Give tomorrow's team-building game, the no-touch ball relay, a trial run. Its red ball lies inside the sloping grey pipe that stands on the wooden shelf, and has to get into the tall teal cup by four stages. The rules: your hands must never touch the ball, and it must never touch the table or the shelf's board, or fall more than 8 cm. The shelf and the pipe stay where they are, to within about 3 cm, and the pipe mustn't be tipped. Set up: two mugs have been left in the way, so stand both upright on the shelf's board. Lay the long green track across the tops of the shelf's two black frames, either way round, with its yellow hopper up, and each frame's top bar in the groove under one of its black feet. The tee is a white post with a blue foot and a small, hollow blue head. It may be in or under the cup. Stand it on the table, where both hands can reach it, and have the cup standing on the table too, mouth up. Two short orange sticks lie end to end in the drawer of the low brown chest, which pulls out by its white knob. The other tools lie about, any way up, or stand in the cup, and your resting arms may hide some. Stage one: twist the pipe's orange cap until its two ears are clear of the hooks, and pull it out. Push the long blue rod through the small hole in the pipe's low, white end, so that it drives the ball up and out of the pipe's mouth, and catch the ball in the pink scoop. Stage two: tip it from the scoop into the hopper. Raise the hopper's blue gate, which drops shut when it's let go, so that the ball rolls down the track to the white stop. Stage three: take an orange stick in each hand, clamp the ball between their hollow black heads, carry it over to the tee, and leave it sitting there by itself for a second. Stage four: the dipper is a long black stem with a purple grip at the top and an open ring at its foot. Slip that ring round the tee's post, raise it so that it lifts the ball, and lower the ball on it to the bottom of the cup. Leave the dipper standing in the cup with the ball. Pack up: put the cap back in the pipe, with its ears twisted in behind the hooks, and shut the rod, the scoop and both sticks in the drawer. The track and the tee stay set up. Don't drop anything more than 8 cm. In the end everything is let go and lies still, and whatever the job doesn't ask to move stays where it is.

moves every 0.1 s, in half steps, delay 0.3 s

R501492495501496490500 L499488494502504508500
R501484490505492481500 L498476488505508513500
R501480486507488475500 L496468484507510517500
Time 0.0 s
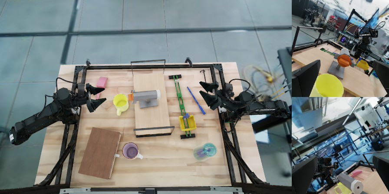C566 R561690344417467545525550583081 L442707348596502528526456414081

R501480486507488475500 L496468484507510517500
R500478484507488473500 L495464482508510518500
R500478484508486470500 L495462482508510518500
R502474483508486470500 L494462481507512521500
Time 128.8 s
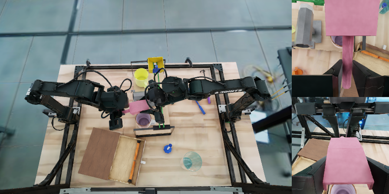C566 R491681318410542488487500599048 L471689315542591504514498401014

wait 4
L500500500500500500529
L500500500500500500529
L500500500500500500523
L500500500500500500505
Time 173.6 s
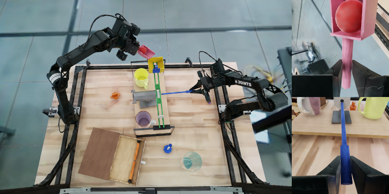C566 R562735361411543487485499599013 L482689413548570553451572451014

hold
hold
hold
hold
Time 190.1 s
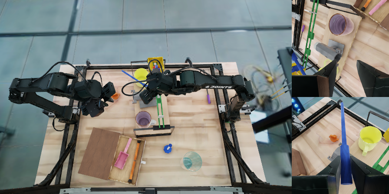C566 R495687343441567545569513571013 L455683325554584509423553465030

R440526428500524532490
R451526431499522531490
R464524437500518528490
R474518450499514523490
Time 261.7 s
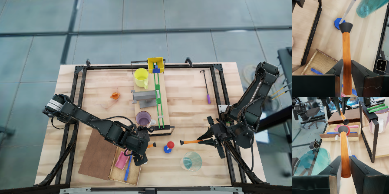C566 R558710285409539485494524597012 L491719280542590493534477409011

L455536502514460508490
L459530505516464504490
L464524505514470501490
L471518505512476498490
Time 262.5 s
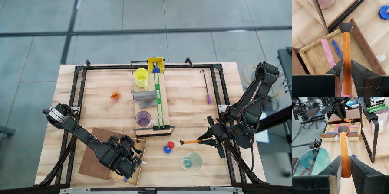C566 R558710285409539485494524597012 L475732280529591528576496435011

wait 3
L505508497503496501490
L517522490508486498490
L531540485514478492490
L536552482517474490490
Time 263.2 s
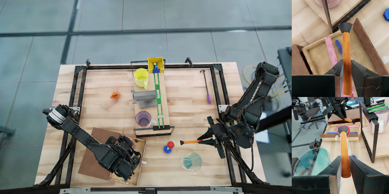C566 R558710285409539485494524597012 L474732280529591531578497437011

L532554484516474488490
L519538489511482491490
L509516495504492495490
L503502498
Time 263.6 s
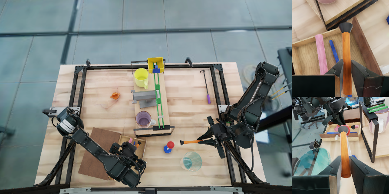C566 R558710285409539485494524597012 L479741277528585544586499449012

hold
hold
hold
L501508502
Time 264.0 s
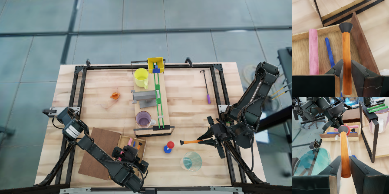C566 R558710285409539485494524597012 L481744276528583549589498454012

L501518502
L500524500
L500524500499500503490
L500524500
L500524500
L500520500
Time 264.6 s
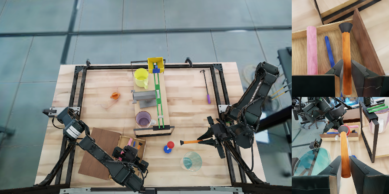C566 R558710285409539485494524597012 L481748276527583549589498454012

L500518500
L500510500500500500514
L498504501500500500509
L498502501500500500507
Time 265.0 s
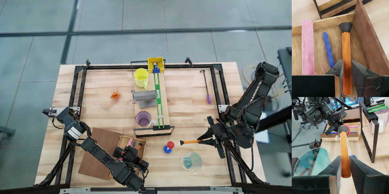C566 R558710285409539485494524597012 L481752277527583549589499454012

hold
hold
hold
L500480500
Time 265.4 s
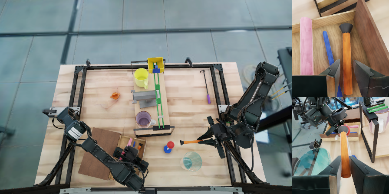C566 R558710285409539485494524597012 L481753277527583549589499454020

L498464501
L498444492496502498500
L493434483494502497500
L481422463487504494500
L472414447481504490500
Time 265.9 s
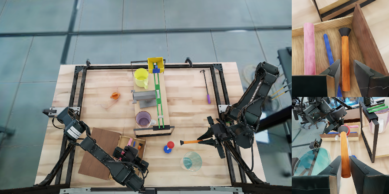C566 R558710285409539485494524597012 L481748276527583548589498454020

L464410440475504489500
L458408443473504490500
L452408449474506492505
L450406453474506492505
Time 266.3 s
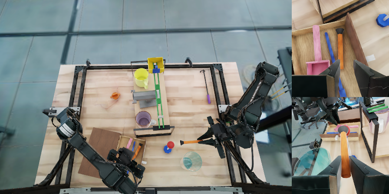C566 R558710285409539485494524597012 L477732268532586539587489452020

L449414460475506493500
L449422467476506495500
L458440478482504497500
L466452485486504496500
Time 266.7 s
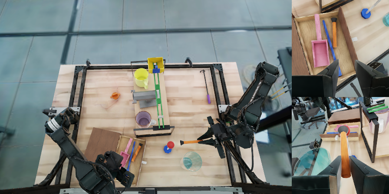C566 R558710285409539485494524597012 L468714258539589522584475452025

L483476494493502500500
L494490497
hold
hold
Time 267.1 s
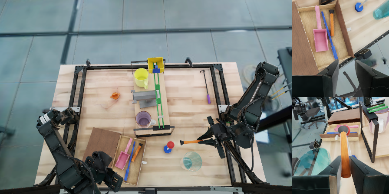C566 R558710285409539485494524597012 L460701254542590510582467453025

hold
hold
R486486492505496497490
R473472485510492494490
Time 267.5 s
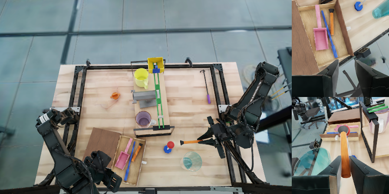C566 R558710285409539485494524597012 L460701254542590510582467453025

R450456478515486494490
R438446473517480493490
R428438479518478495490
R426438483519476496490
R431448491516480500490
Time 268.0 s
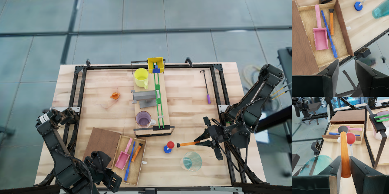C566 R549702282412544481487516598012 L460701254542590510582467453025

R439454498513482502490
R468478500507490500490
R490494499
hold
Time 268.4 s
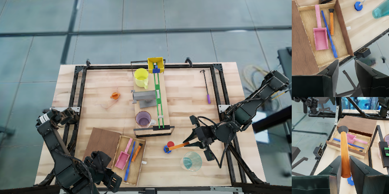C566 R537692280416547474474507596012 L460701254542590510582467453025

hold
R495500499
R480500489504492500490
R459500473508484502490
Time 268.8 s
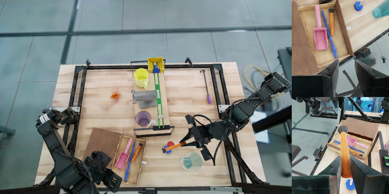C566 R534690279417548472471505595012 L460701254542590510582467453025

R439504461515476505490
R420508453518470508490
R405516451519464510490
R394524452521460513490
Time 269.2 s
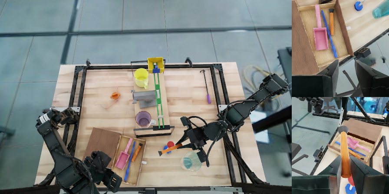C566 R528691276419549468464502593012 L460701254542590510582467453025

R386532457522458518490
R383542465521456520490
R387552475520456523490
R393558485518460524490
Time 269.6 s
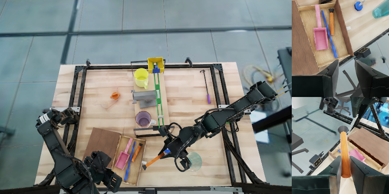C566 R509695268425548455443486581012 L460701254542590510582467453025

R403560496517464525490
R419560503513468523490
R435552507512474521490
R453542506507480517490
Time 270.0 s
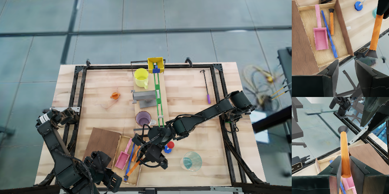C566 R484709264434543438425465555012 L460701254542590510582467453025

R474526503503488510490
R489510501502494503490
hold
hold
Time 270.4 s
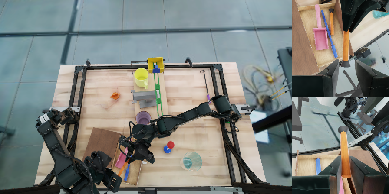C566 R474717266439540432422454543012 L460701254542590510582467453025

hold
hold
hold
hold
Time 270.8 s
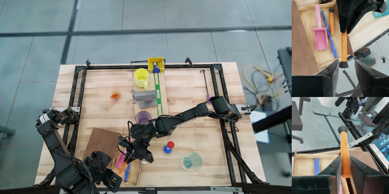C566 R473718266440540431422453541012 L460701254542590510582467453025

L505510501
L510518501
L510524501
L510522501
L510522501
L510520501
L507514500
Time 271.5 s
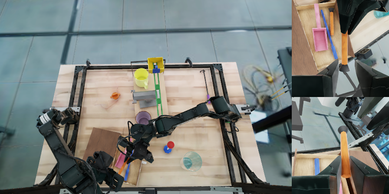C566 R473718266440540431422454541012 L461705254541590511582468453025

L507512500
L507512500
L505514501
L503508501
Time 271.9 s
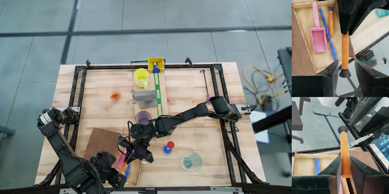C566 R473718266440540431422454541012 L463709255541590510582468453025

L504508500
L504508500
L504510500
L504510500
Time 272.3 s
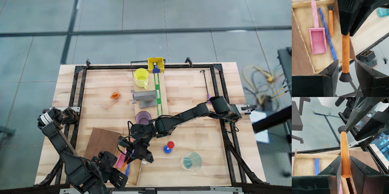C566 R473718266440540431422454541012 L464711255542590510582468453025

L503508501
L504508502
L503508501
L505508501
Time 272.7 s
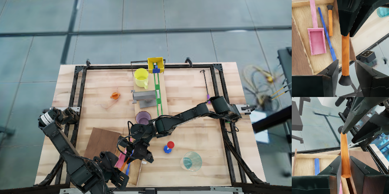C566 R473718266440540431422454541012 L465713255542590510582467453025

L504508500
L503508501
L503506501
L503506501
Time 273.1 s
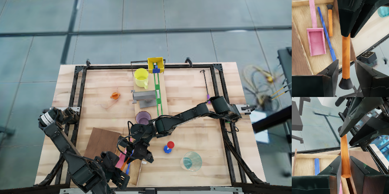C566 R473718266440540431422454541012 L466715255542590510582467453025

L503508501
L504510500
L503506501
L503502501500500500476
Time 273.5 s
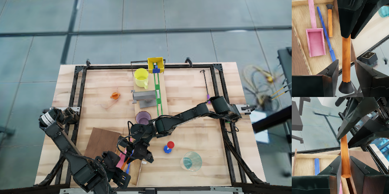C566 R473718266440540431422454541012 L466716255542590510582467453025

L500502500500500500476
L499500498499500498487
L499500498500500500489
L500500500500500500489
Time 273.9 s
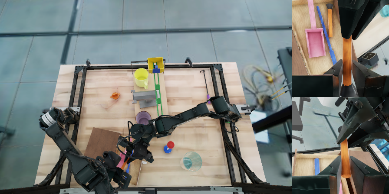C566 R473718266440540431422454541012 L467717256541590510582468453013

L500498500500500500489
hold
hold
hold
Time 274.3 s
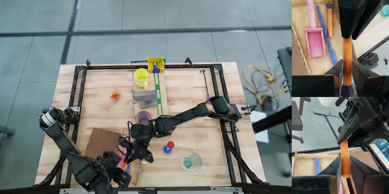C566 R473718266440540431422454541012 L467717256541590510582468453012

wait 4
R500500500500500500518
R500502500500500500518
R500500500500500500515
hold
hold
hold
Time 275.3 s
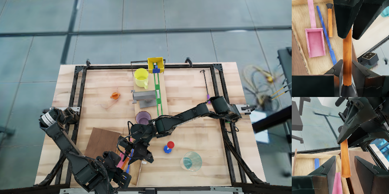C566 R473718266440540431422453541028 L467717256541590510582468453012

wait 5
R513490515
R540474546
R550472555
R530484532
R508498507
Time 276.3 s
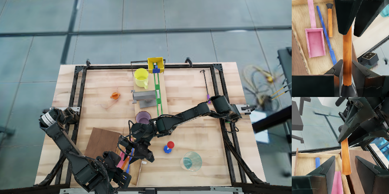C566 R476717268440540431422454541029 L467717256541590510582468453012

hold
hold
hold
hold
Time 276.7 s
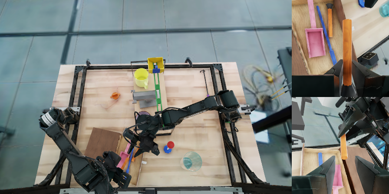C566 R480713274440540431422453541029 L467717256541590510582468453012

R512484505
R522470510
R539454517
R551444521
R556446521
R552452519
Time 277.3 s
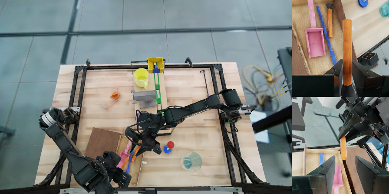C566 R483709275440540431422454542029 L467717256541590510582468453012

R542466513
R534472511
R517488506
R505496501
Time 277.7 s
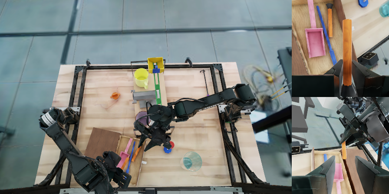C566 R493699279440539431422454542029 L467717256541590510582468453012

hold
hold
hold
L518534495498494504490
